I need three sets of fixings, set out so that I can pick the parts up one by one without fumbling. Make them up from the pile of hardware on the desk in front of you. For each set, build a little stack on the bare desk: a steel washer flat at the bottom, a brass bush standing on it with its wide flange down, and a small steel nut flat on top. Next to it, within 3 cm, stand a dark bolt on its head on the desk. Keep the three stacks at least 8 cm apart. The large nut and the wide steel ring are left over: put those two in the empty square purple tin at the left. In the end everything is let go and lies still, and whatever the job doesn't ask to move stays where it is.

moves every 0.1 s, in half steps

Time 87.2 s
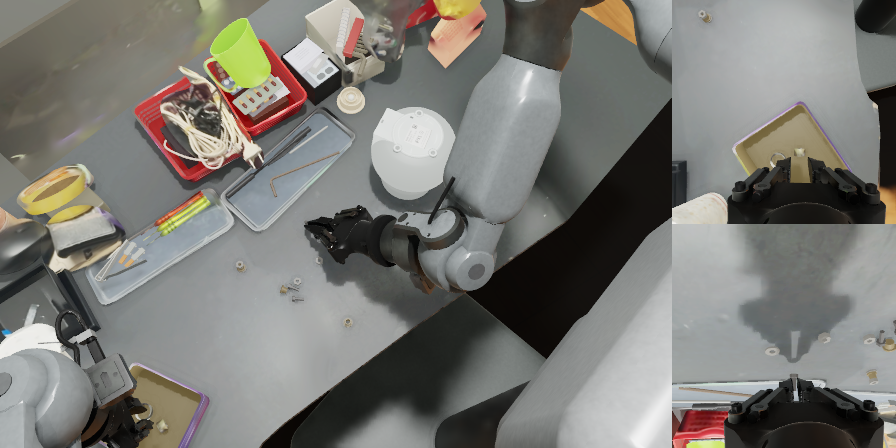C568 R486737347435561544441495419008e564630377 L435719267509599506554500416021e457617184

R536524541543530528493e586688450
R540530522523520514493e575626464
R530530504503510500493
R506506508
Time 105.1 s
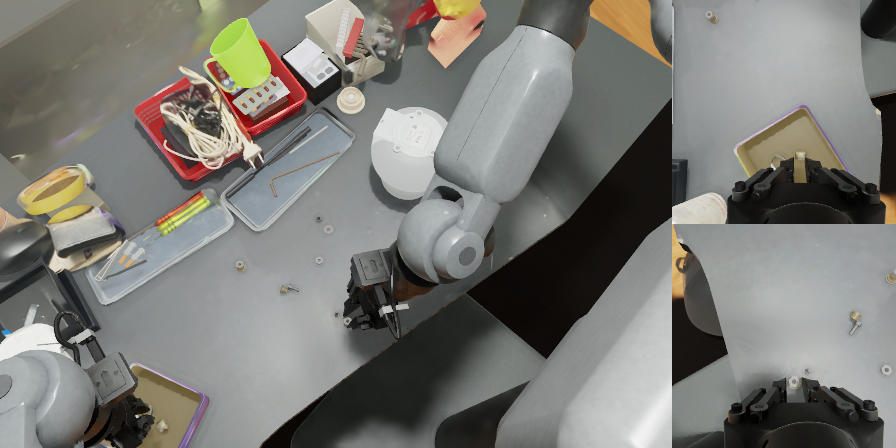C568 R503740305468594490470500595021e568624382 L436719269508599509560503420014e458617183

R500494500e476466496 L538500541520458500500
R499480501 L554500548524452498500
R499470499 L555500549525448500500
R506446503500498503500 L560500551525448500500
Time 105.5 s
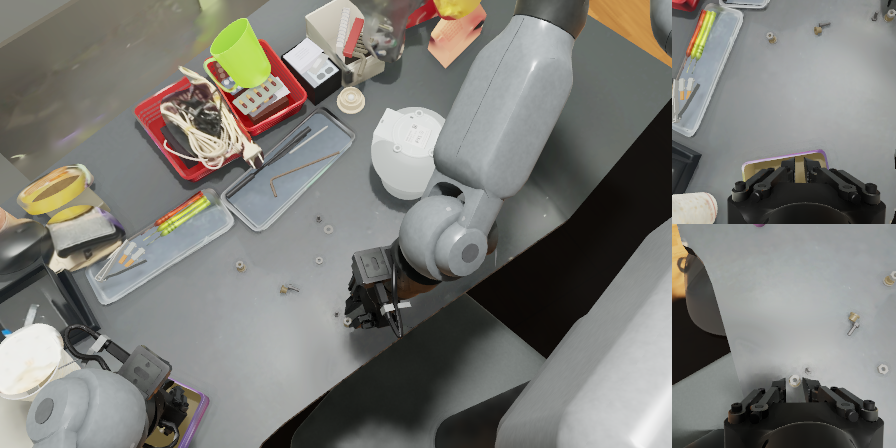C568 R504736305468594490469500595021e568618382 L445719280500596529585515450012e461617178

R510426510499498504500e514428517 L561498552525448500500
R538442532494492511500e565426536 L563498550525448500500
R564466558493486521500 L564502546524450498500
R604494580490488521500 L558500549524444501500
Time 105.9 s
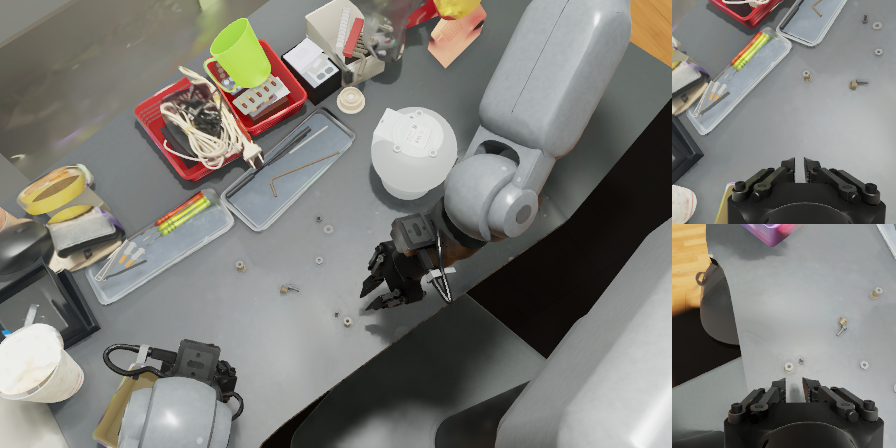C568 R512726310458589481460500592021e584607388 L454718290486589544597522489012e460615179

R617500587487490521500 L570504552525442500500e483530534
R622504595486490523500 L574502556528442497500e479546550
R618502597487490524500 L572504552528442497500
R610506597490494521500 L575506549525444497500
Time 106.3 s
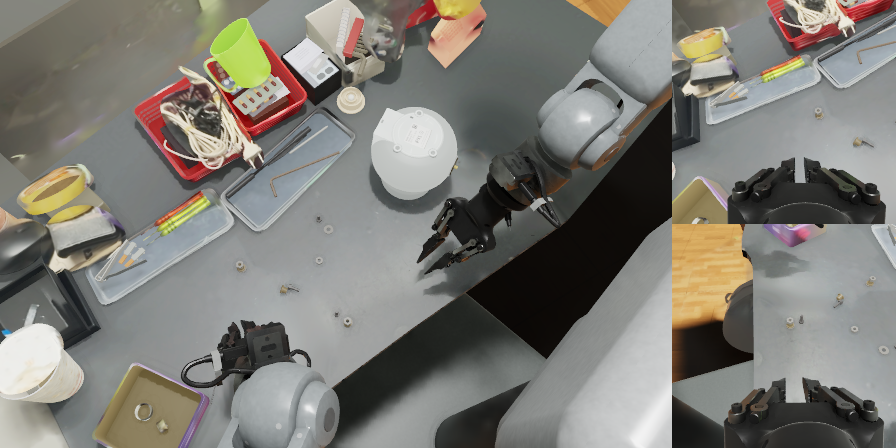C568 R534725324446577466447501585021e624600389 L465718301464579550592520534012e458626189

R597506590492496520500 L572504552525448497500
R561504566494500514500 L565500556527448498500
R529504545499504507500 L564504552527448498500
R506498520 L560506551525450497500e556630589
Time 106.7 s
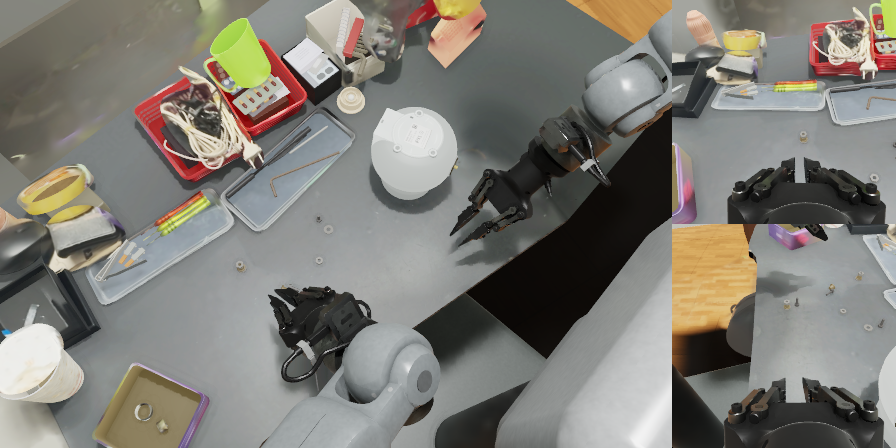C568 R545726333441571461445500584021e645600382 L475717310446569548574511566012e459645206

R501500510 L555506549524450496500e705718494
R499500504 L538506535517464497500
L518518501508464494500e713640455
L508532486501478493500
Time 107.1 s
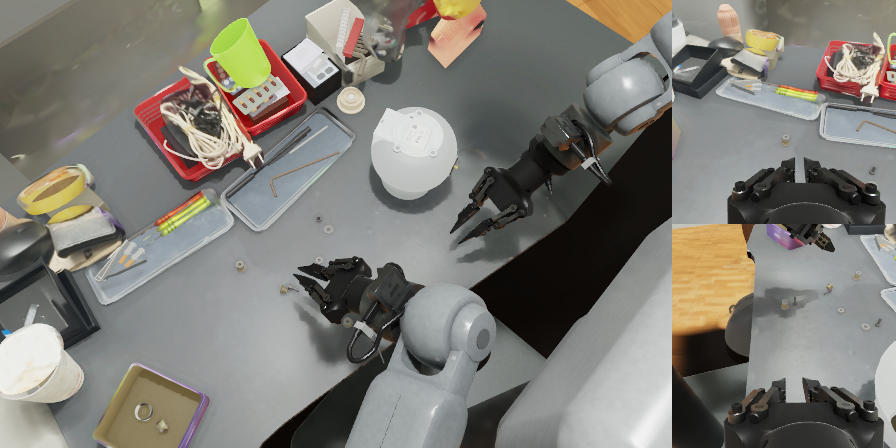C568 R545726334441571462446500584021e646600381 L484718318435564541554500584012e495679205

L499524496
L497550497e548514477
L499578499e563518473
L504596490
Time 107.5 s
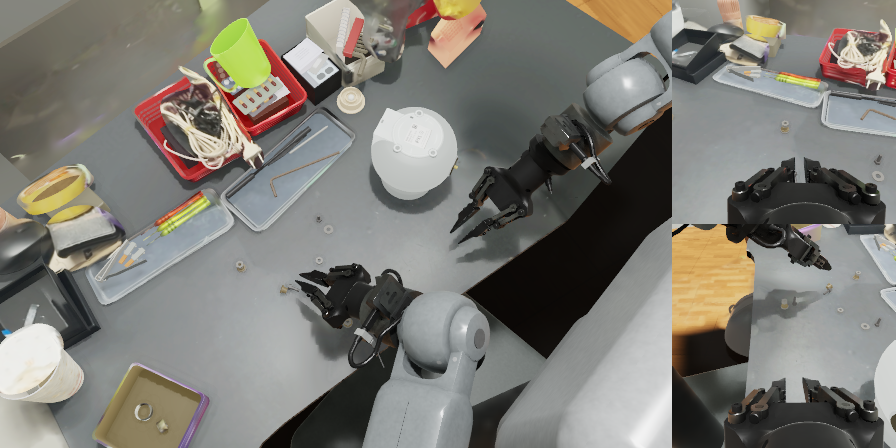C568 R545726334441571462446500584021e646600381 L484728318435564541553499585012e504682202

L499584493
L499554496e535508493
L504532499e540510491
L501514499
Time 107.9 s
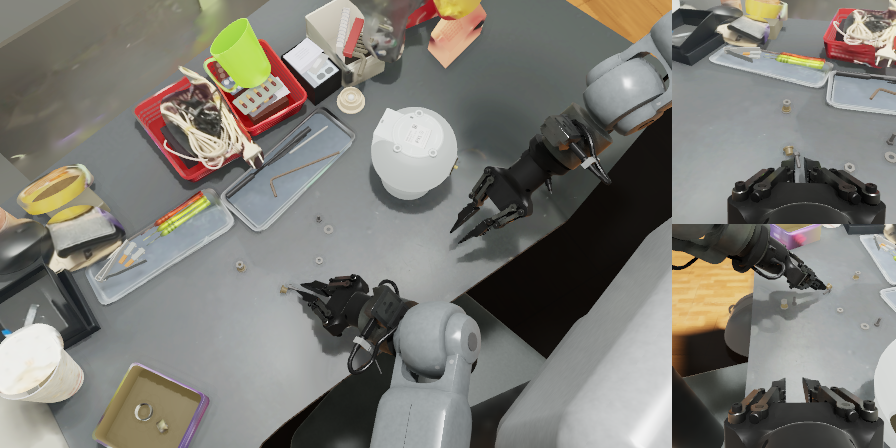C568 R545726335441571462446500584021e646600381 L484738318435564541553500585012e510683200

L499504499
hold
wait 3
L497502503
L496506504
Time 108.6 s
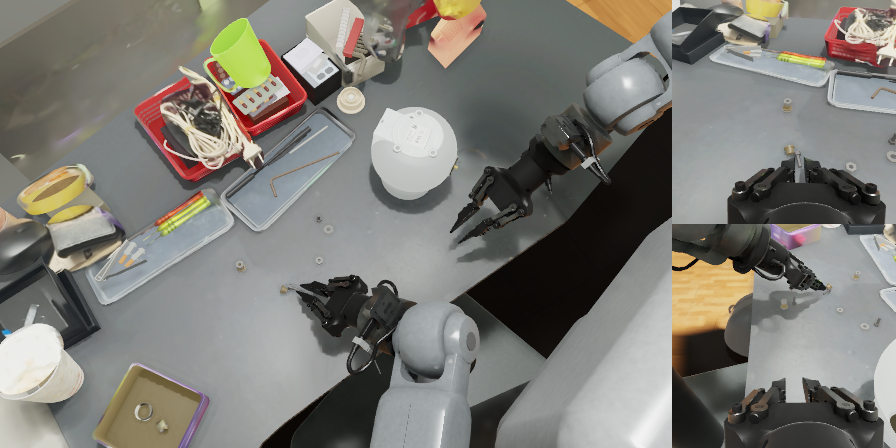C568 R545726335441571462446500584021e646600381 L483739318435565540553500585012e510683200

L492512506
L490514507e518506501
L492510506e524506498
L494514500
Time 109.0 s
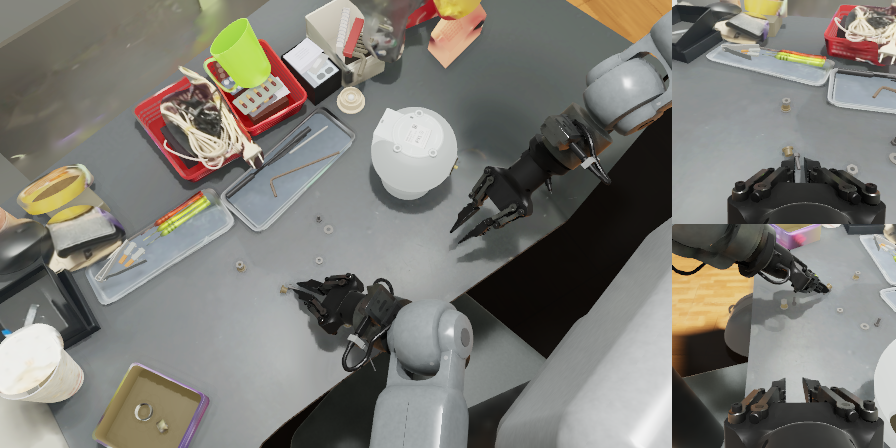C568 R545726335441571462446500584021e646600381 L482740319435564541553500585012e513684201

L493514501
L493512501
L494506503
L497502503e513502499
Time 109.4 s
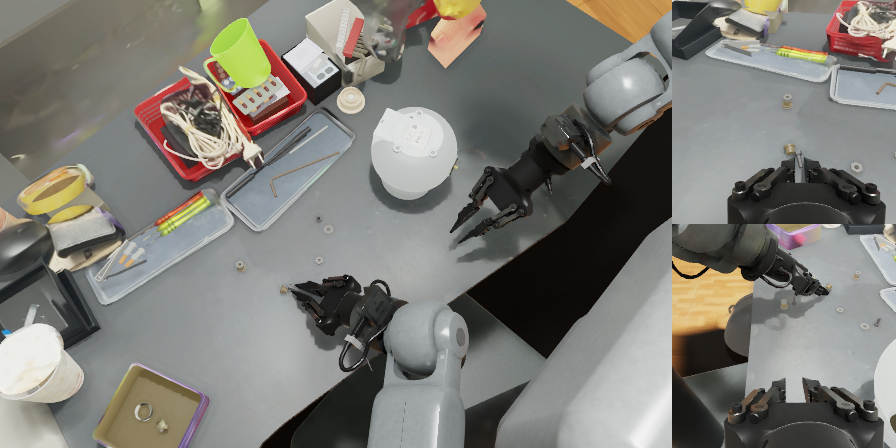C568 R545726335441571462446500584021e646600381 L481742319435564541553500585012e513684201

Le514502497
hold
hold
hold
hold
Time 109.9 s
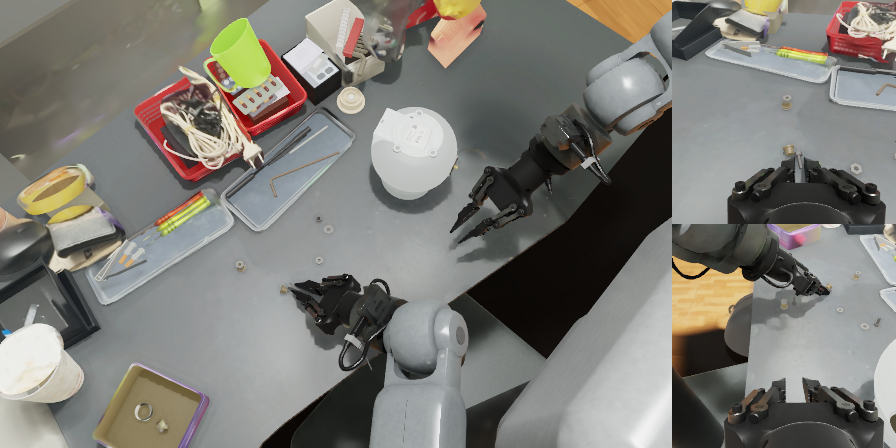C568 R545726335441571462446500584021e646600381 L481743320435564540553500585012e514684201

L500500500500500500487
L500500500500500500487
L500500500500500500493
L500500500500500500493
L500500500500500500493
L500490500
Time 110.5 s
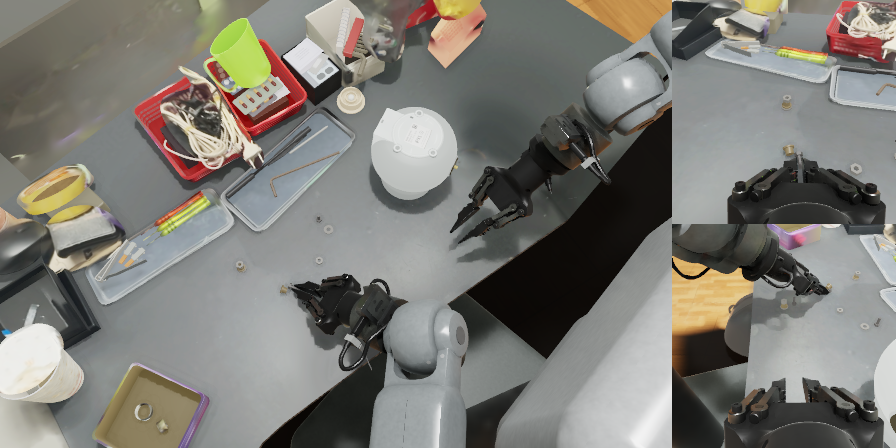C568 R545726335441571462446500584021e646600381 L481742320435564540553500585008e514684201

L500480500
L497460500503496494493
L494446500504492490493
L482454507514478474493e548512511
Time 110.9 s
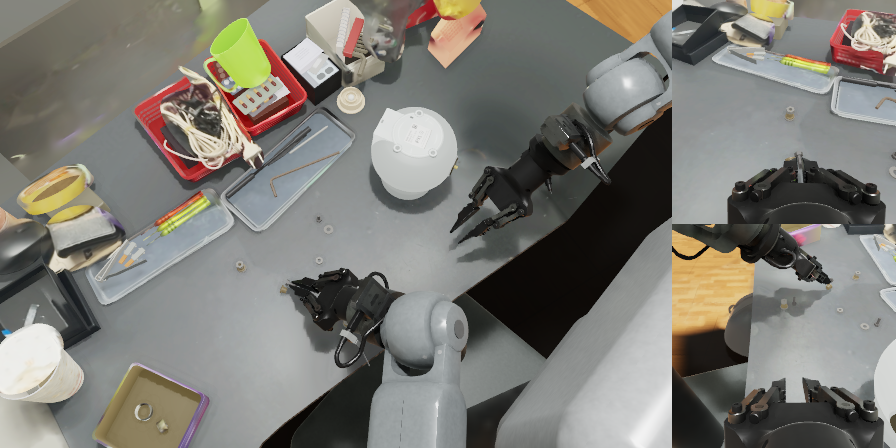C568 R545726335441571462446500584021e646600381 L480736319436567539550498586008e515684201

L476476513521464456493e568518525
L465490507524454448493
L459492507524452445493
L458496509525450443493
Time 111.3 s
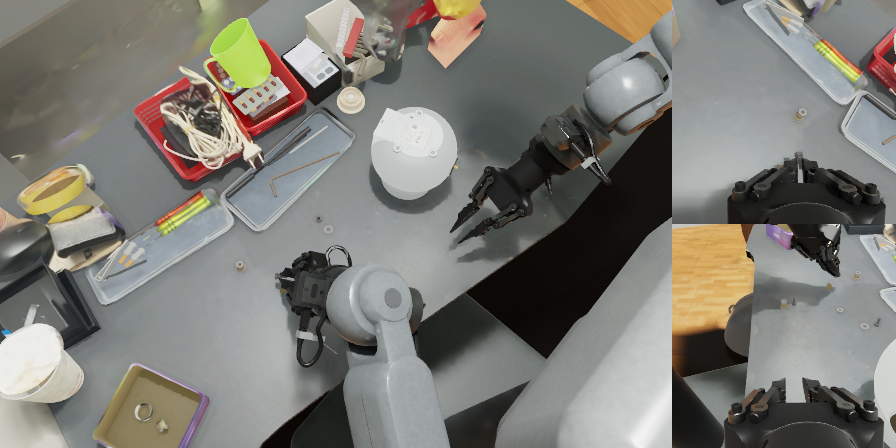C568 R545726335441571462446500584021e646600381 L477734322454582535518470594008e527688208

L453494510525450443493
L456498507525450443493e489506545
L456498507525450443493e472502537
L452500506522452443493
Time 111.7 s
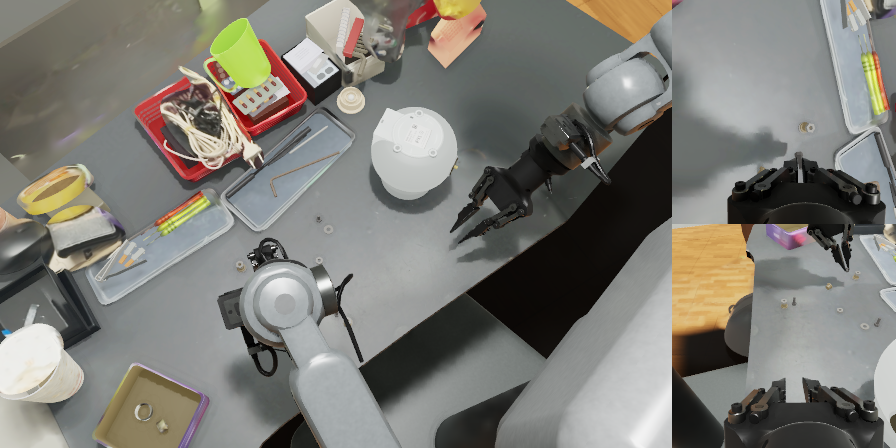C568 R545726335441571462446500584021e646600381 L469734325482590540463456582008e527690219

L455500509524450442493
L458500509524450442493e478500531
L459502507522452440493e466498517
L455504503521452442493
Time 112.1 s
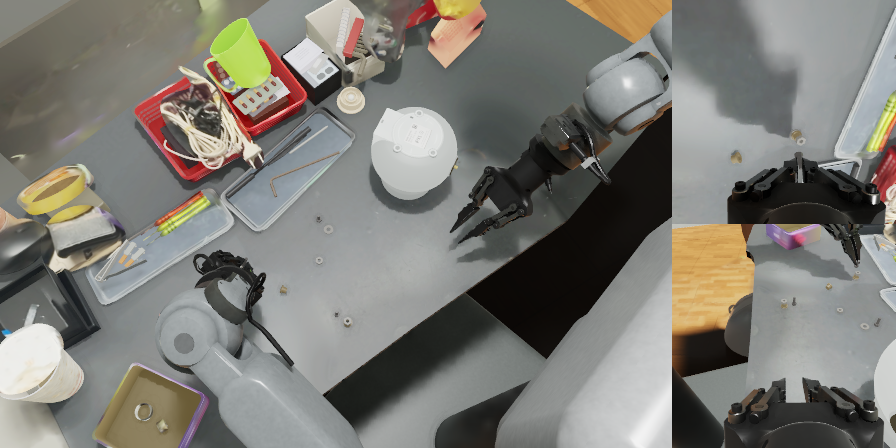C568 R545726335441571462446500584021e646600381 L462733328504584554422469554008e524690226

L458504506524452442493
L466514509522456446493e485498513
L466524506518460450493e479498499
L477540497508476469493
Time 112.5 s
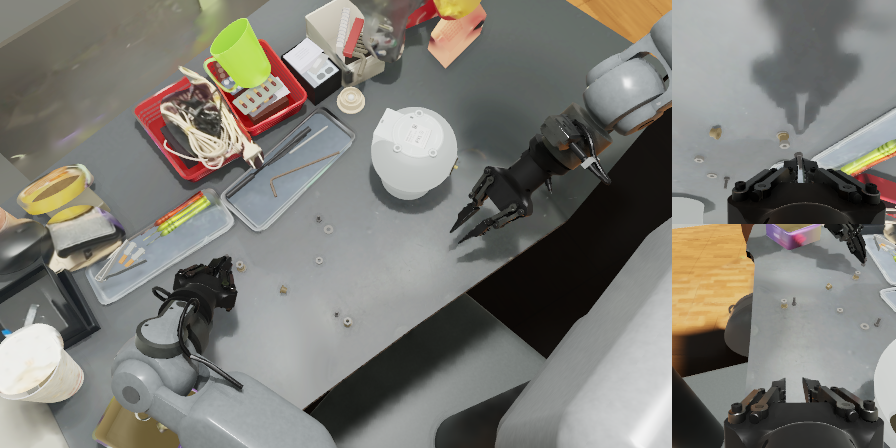C568 R545726335441571462446500584021e646600381 L456736330515571569403496525008e522689230

L487544499504486484493
L499530501501494493493e483498475
L500516500e474498461
L500510494
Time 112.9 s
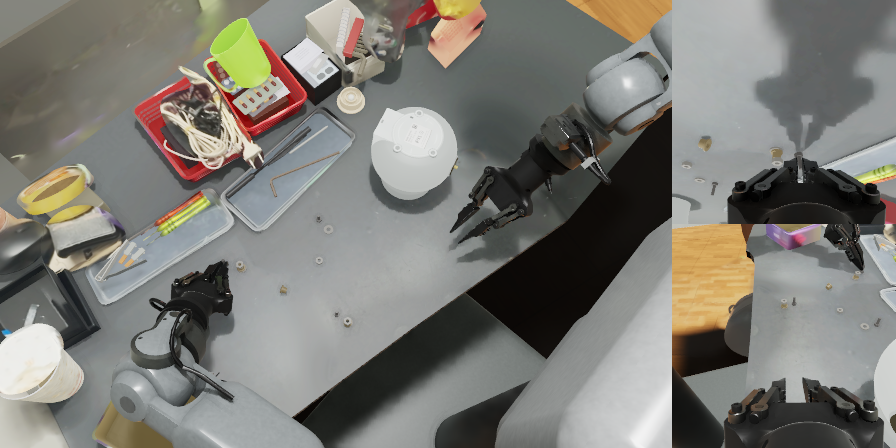C568 R545726335441571462446500584021e646600381 L454740330515570570402500520008e519689227

L504506499
L501502499
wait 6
L501500499500500500514
L500500500500500500511
